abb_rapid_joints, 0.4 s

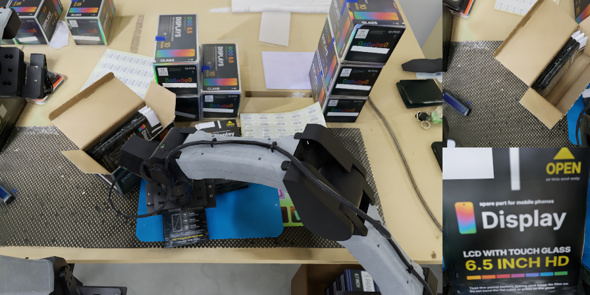R joints 66 134 108 -59 7 56, 212 108 18, 14 2 -99, 16 -99 0, 92. L joints 13 76 98 -83 5 11, 273 358 313, 48 2 -88, 2 -100 -1, 98. Camera -129 24 731, 57 0 -82, 2 -100 1
T_ROB_R: MoveAbsJ [65.8,134.1,107.7,-59.3,7.0,56.3], vmax, fine, tool0;
T_ROB_R: g_MoveTo 92.1;
T_ROB_L: MoveAbsJ [13.3,76.3,98.0,-83.4,5.2,10.6], vmax, fine, tool0;
T_ROB_L: g_MoveTo 98.2;

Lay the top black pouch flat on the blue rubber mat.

T_ROB_R: MoveAbsJ [65.9,135.2,110.0,-59.1,8.9,56.4], vmax, fine, tool0;
T_ROB_R: g_MoveTo 87.5;
